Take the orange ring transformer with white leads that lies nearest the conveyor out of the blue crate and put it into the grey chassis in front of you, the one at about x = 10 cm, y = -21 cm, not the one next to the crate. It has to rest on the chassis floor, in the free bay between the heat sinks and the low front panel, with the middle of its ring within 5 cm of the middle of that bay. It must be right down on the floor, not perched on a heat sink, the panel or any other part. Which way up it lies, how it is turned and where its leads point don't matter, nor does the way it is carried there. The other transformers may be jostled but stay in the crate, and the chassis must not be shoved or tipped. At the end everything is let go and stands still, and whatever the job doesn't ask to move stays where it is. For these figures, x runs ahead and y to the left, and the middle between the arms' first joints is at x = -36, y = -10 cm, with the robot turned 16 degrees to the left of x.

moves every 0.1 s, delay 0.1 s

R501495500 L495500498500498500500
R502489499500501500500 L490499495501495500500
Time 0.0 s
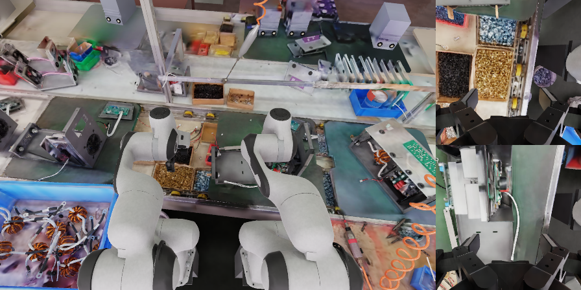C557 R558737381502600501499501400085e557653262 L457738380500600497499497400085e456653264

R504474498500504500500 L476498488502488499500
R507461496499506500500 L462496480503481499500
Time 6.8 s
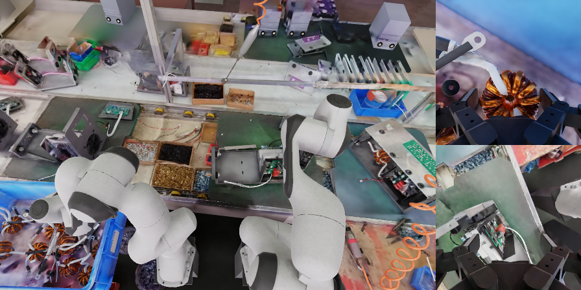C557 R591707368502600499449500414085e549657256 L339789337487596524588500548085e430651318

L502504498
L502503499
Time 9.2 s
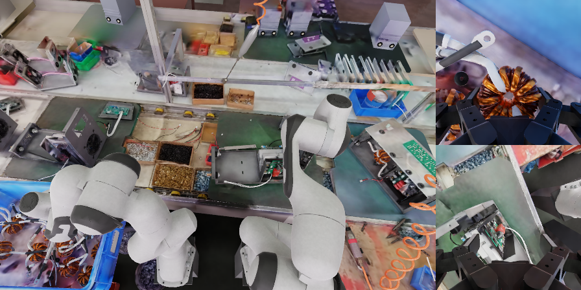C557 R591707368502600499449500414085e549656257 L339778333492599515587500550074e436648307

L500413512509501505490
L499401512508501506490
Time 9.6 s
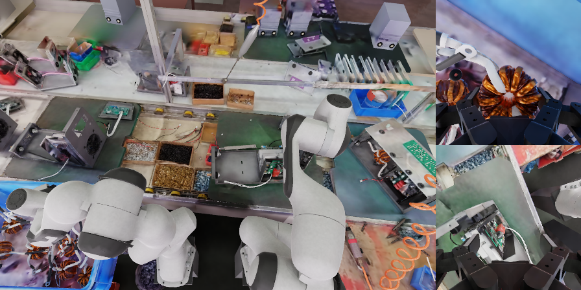C557 R591707368502600499449500414085e549656257 L340765332493598517587497550074e444646296

L495378509506502508490
L497382504504501507490
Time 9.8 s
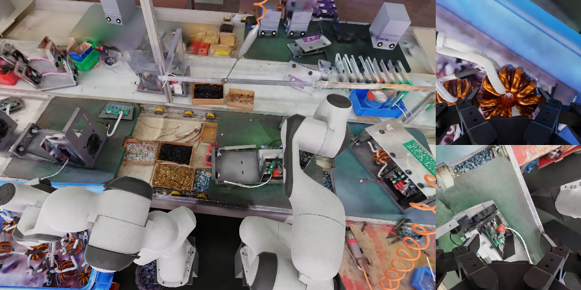C557 R591707368502600499449500414085e549656257 L339751334493598519587496550074e449646289

L500389501503501506490
L514400504502501506490
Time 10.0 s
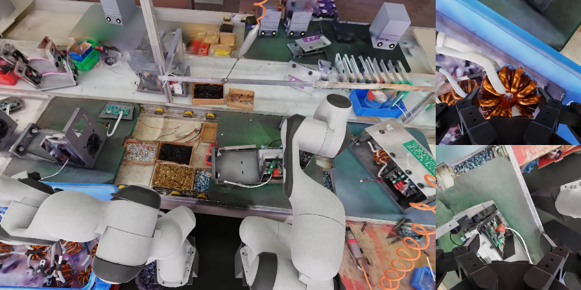C557 R591707368502600499449500414085e549656257 L339736334492597521587496549074e454646284

L525409509501501506490
L539431514501501506490
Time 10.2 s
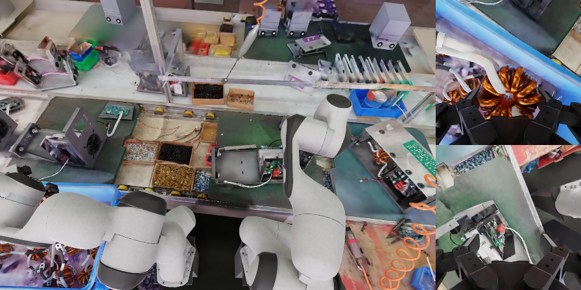C557 R591707368502600499449500414085e549656257 L340724334492597522587496549074e458647281

L548449517501501506490
L543466513501501506490
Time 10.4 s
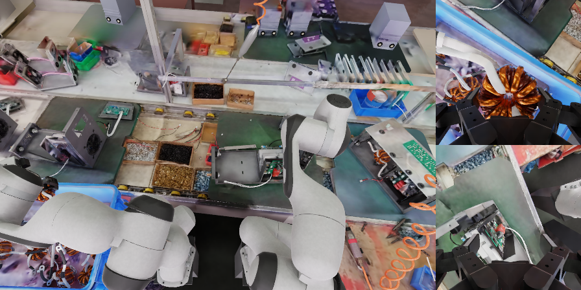C557 R591707368502600499449500414085e549656257 L345716336492597521587496549074e462647279

L535478508501501506490
L522484502501500506490
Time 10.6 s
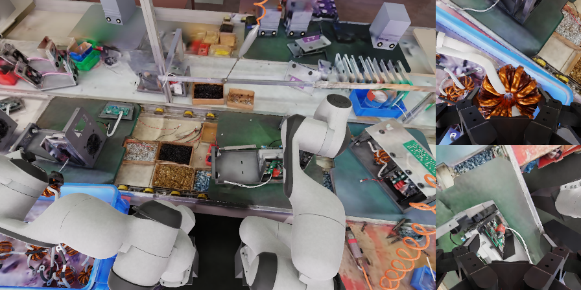C557 R591707368502600499449500414085e549656257 L351712339493597521587496549074e465648276

L513486499501500506490
L507485497501500506490
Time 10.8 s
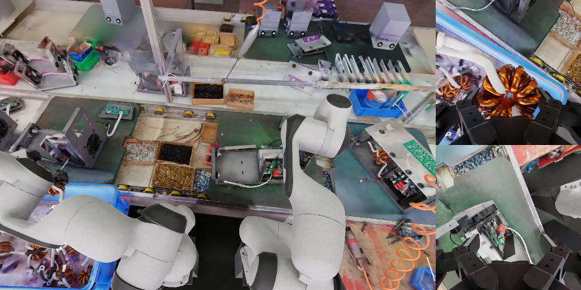C557 R591707368502600499449500414085e549656257 L354713340493597521587496549074e467649275

L504483498501500507490
L503482498501500507490
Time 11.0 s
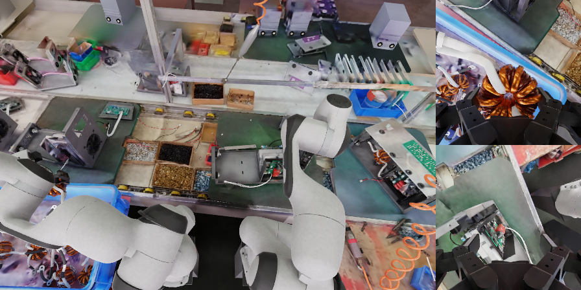C557 R591707368502600499449500414085e549656257 L355713339493598521587496549074e468649274

L504483500502500506490
L504486500503500505490
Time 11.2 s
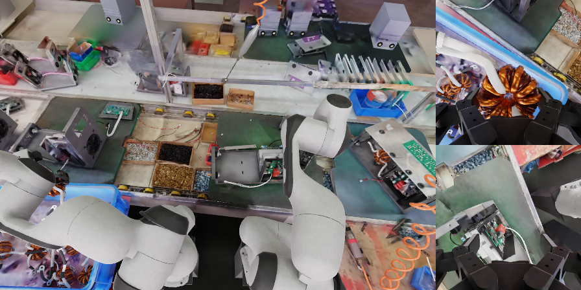C557 R591707368502600499449500414085e549656257 L355711339491598520587498549074e469650274

L503491500502500503490
L501497499
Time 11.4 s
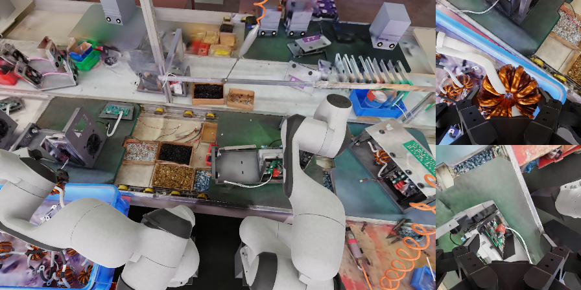C557 R591707368502600499450500414085e549656257 L355709339489597522587499549074e470651272

hold
L497503501
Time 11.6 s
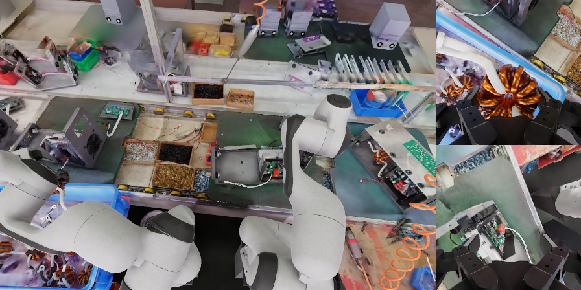C557 R591707368502600499450500414085e549656257 L356708339487597523587500549074e472651271

L496503502
L496502502
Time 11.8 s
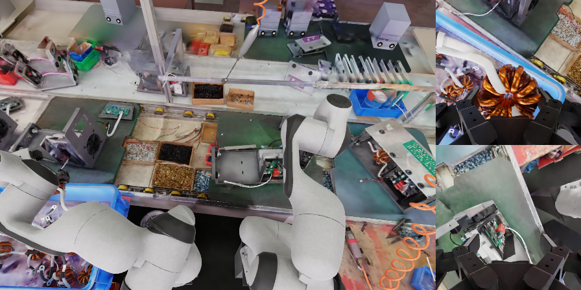C557 R591707368502600499450500414085e549656257 L356708339487597523587500549074e472652270

L496501501
L496501501
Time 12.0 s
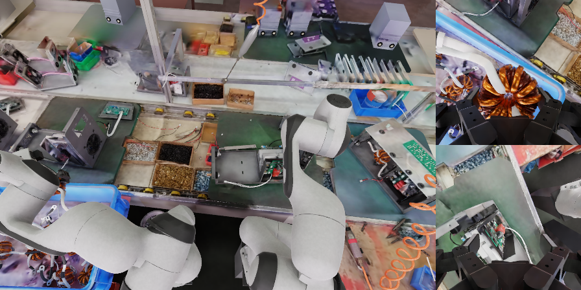C557 R591707368502600499450500414085e549656257 L356708339487597523587500549074e472651270

L496501501
L496501501
L496500501
L496499501
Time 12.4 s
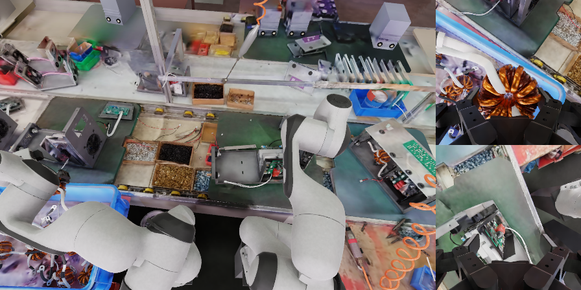C557 R591707368502600499450500414085e549656257 L356709339488597523587500549074e472651271

L497498501
L498497500
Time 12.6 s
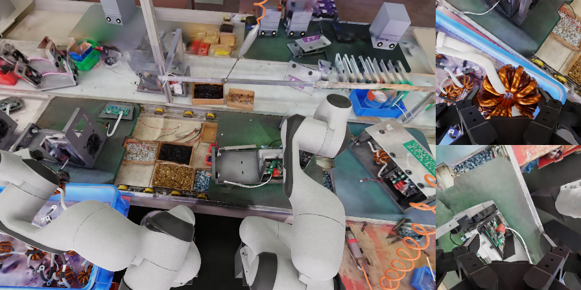C557 R591707368502600499450500414085e549656257 L356709339488597522587500549074e471651271

L499498500
hold
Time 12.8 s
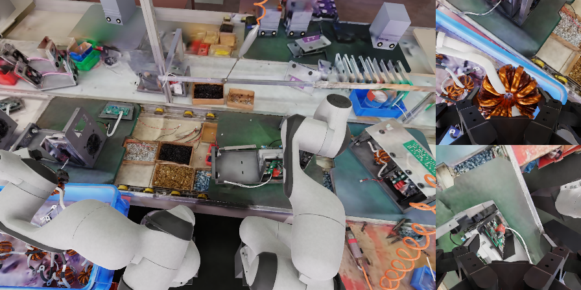C557 R591707368502600499450500414085e549656257 L355709339487597522587500549074e471651272

L502499500
L502500500
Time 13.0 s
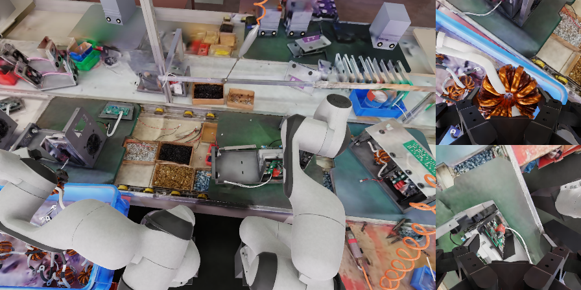C557 R591707368502600499450500414085e549656257 L355709339487597522587500549074e471651272

L502500500
L502500500
L502500500
L502500500
L502500500
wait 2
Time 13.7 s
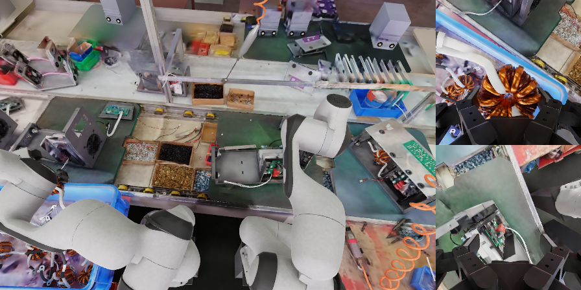C557 R591707368502600499450500414085e549656257 L355709339488597522587500549074e471651272

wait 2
L506500504501501500490
L512500506501502500490
L528501515500505500490
L543502523500507501490
L565504535500510501490
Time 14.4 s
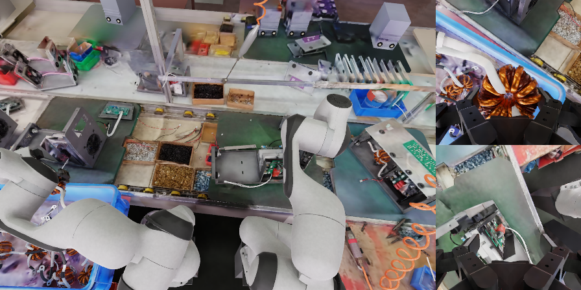C557 R591707368502600499450500414085e549656257 L357709340489597521588500547074e471651272

L582506542500511501490
L594507545500511501490
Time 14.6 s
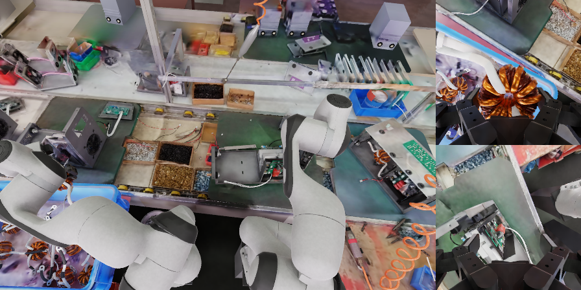C557 R591707368502600499450500414085e549656257 L364709345490598519591501542074e473652270

L599508544500511501490
L599510541500512501490
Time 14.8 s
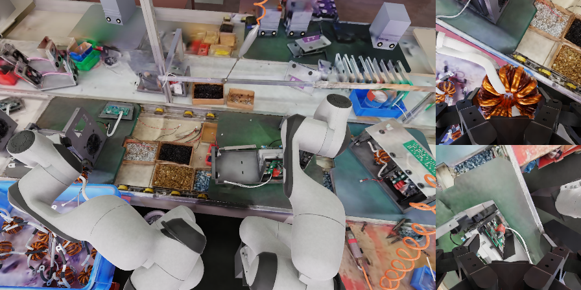C557 R591707368502600499450500414085e549656257 L377710353492598518593501536074e477654267

L597512538500512501490
L595516535500512501490
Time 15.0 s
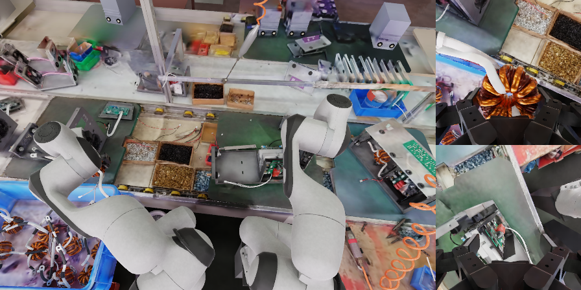C557 R591707368502600499450500414085e549656257 L395711361493598517596502528074e481658262

L594518533500512501490
L593521530499512501490
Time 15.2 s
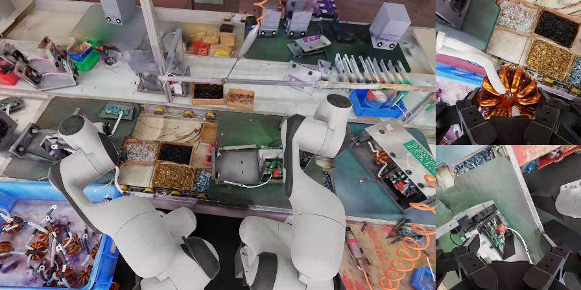C557 R591707368502600499450500414085e549656257 L405712366494598517597502523074e482660260

L592522527498513501490
L591524524498514501490
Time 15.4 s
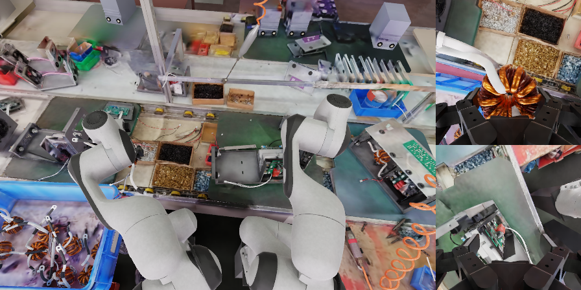C557 R591707368502600499450500414085e549656257 L420715371495599516599502515074e482661257

L590526522498514501490
L588528521498514500490
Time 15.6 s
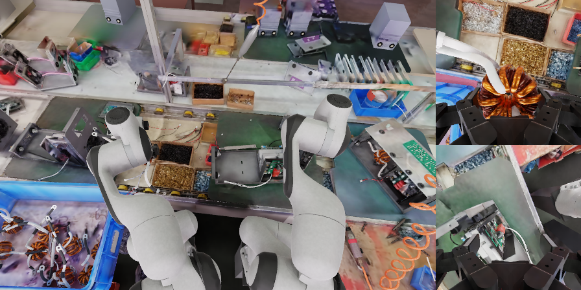C557 R591707368502600499450500414085e549656257 L434718376497599514600502507074e481662255

L587529520498514500490
L584529522498514500490
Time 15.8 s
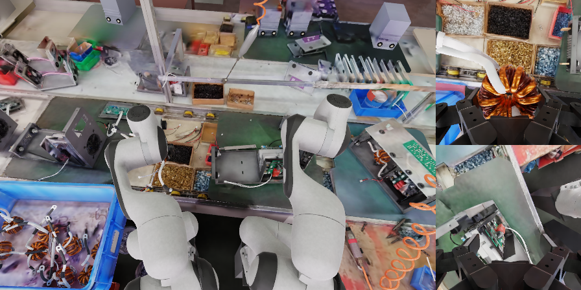C557 R591707368502600499450500414085e549656257 L449721378498599512600502498074e479662254

L583531526498514500490
L583532529497514500490
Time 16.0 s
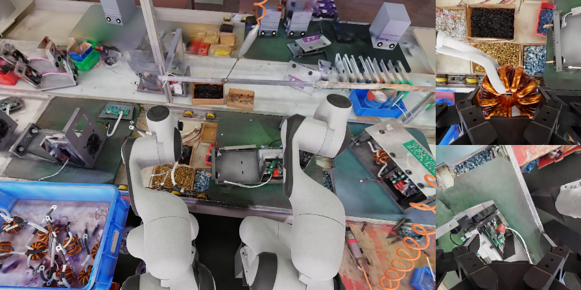C557 R591707368502600499450500414085e549656257 L462724380498599512599503489074e477662254

L584533532496514499490
L585532533495514499490
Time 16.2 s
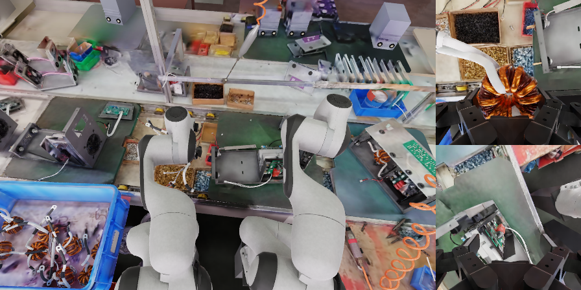C557 R591707368502600499450500414085e549656257 L475728383498599511598504481074e475660256

L587530535495514498490
L588531536494514498490
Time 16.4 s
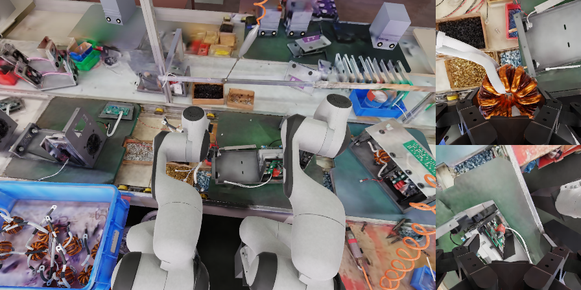C557 R591707368502600499450500414085e549656257 L488732386499600510596504472074e474656262

L588532536494514498490
L580539534494513497490
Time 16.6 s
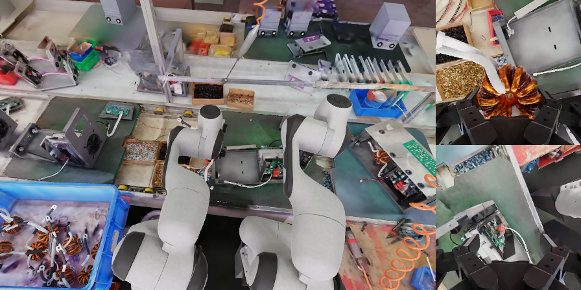C557 R591707368502600499450500414085e549656257 L505737391499600508592504462074e473651273

L571545532494512498490
L554553528495507499490
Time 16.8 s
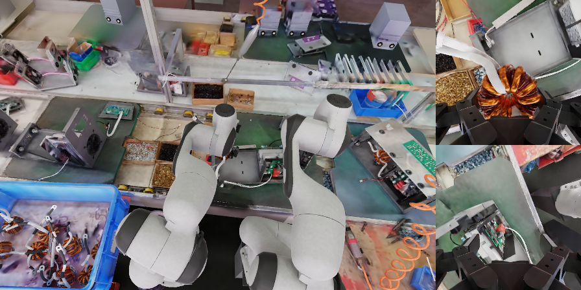C557 R591707368502600499450500414085e549656257 L515741393501600506590502457074e473649281

L540558526497503500490
L527561522
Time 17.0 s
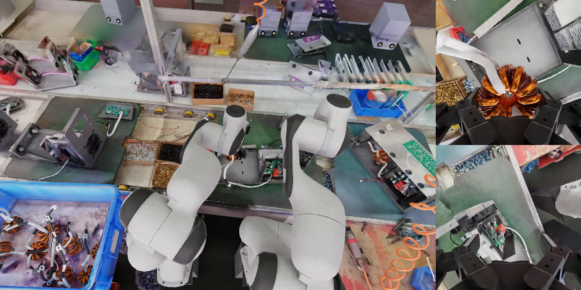C557 R591707368502600499450500414085e549656257 L524748395502600504588500452074e473646292

L519561519
L511549515
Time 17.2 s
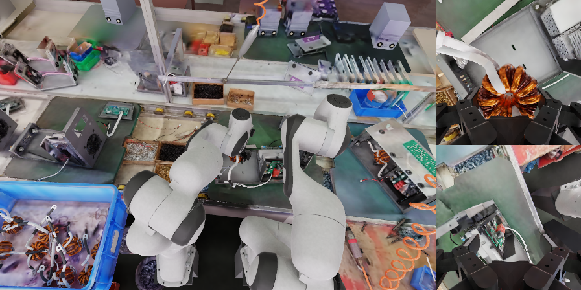C557 R591707368502600499450500414085e549656257 L529756398502600503588500452074e472646302

L507538512
L503522510
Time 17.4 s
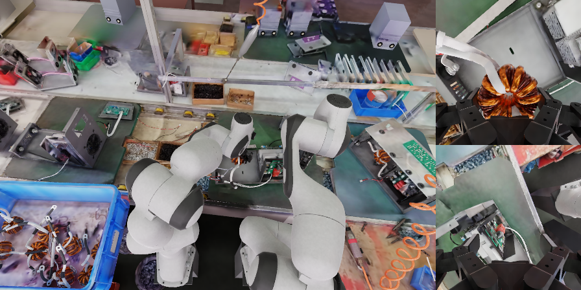C557 R591707368502600499450500414085e549656257 L532764399502600502588499452074e471646311

L499510508
L497503506
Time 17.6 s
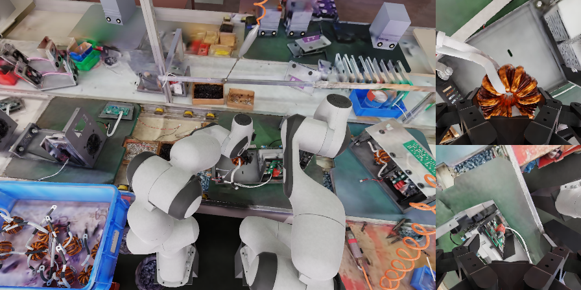C557 R591707368502600499450500414085e549656257 L533768400503600500588498452074e470647316

L496501505502499502490
L495501504502499502490
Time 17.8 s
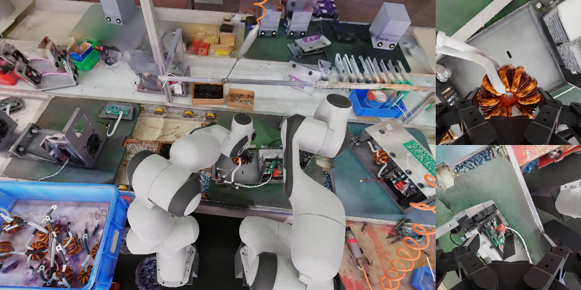C557 R591707368502600499450500414085e549656257 L533768400503600500588497452074e470647317

L494503503502499502490
L495503502
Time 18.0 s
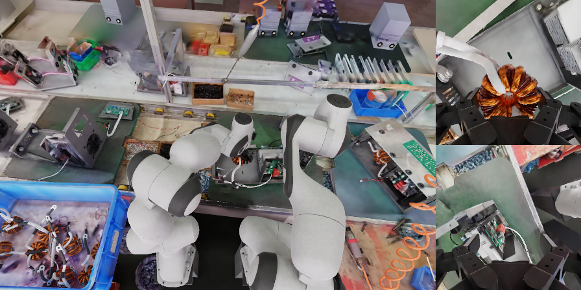C557 R591707368502600499450500414085e549656257 L533767401503600501588498453074e470647317

L496503501
L497503500
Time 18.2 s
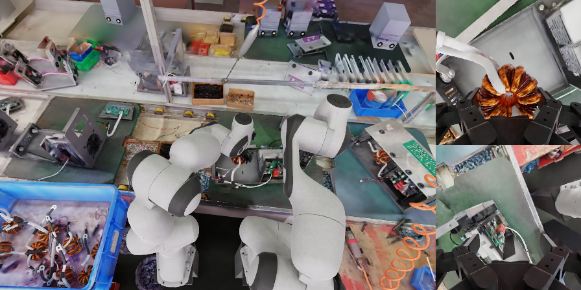C557 R591707368502600499450500414085e549656257 L532767401502600502588499453074e470647317

L498503499
L499503498
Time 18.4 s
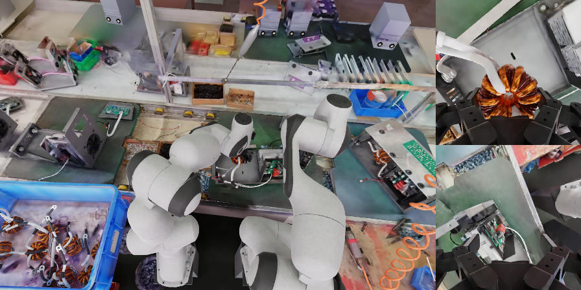C557 R591707368502600499450500414085e549656257 L532767402502600502588499453074e470647317

L500502498
hold
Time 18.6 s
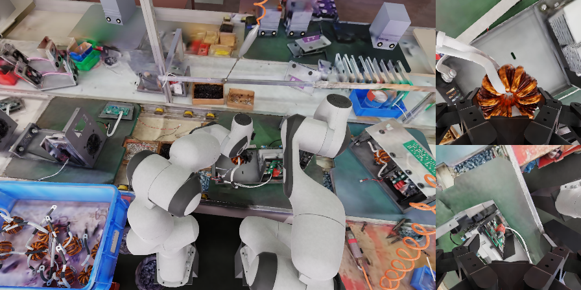C557 R591707368502600499450500414085e549656257 L532768401502600502588499453074e470647317

hold
hold
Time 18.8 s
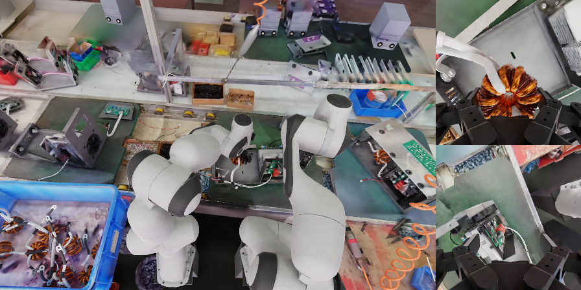C557 R591707368502600499450500414085e549656257 L532768401502600502588499453074e470647317

hold
L503514502
L506528504
L510538504
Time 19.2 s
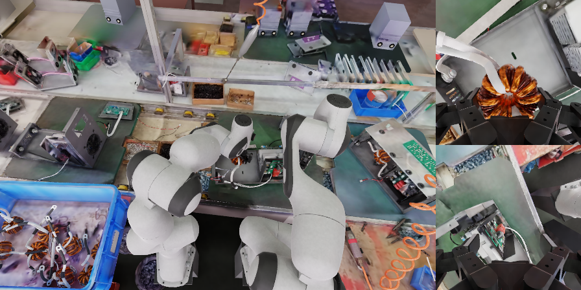C557 R591707368502600499450500414085e549656257 L531770402500600504588502453074e469647319

L512535501497499498490
L512534499496500498490
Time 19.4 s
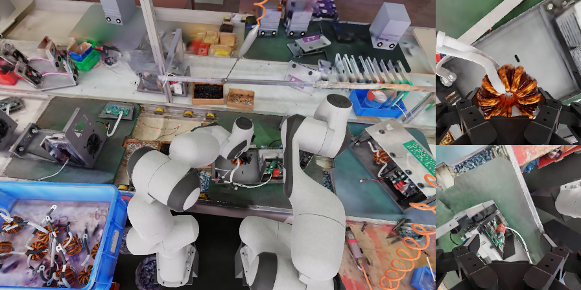C557 R591707368502600499450500414085e549656257 L532775402500600505589502454074e468649323

L508530500497500498490
L506525502
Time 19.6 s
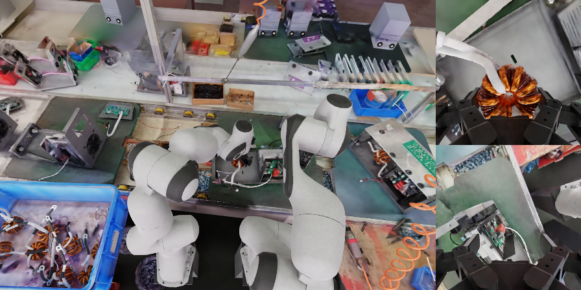C557 R591707368502600499450500414085e549656257 L533779402501600503589501454074e467650327

L505521503
L504517502
